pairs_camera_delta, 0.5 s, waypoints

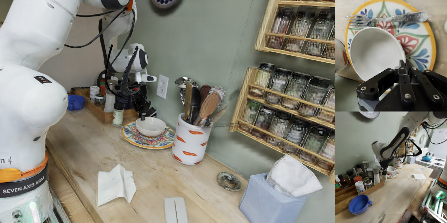R -124 31 1032, 8 99 13, -69 -4 72, 7. Camera 495, 17 -91 -37

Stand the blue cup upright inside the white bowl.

position x=-1 y=+0 z=-1 rotation rx=+0.2 ry=-0.2 rz=+0.4 grip=+20
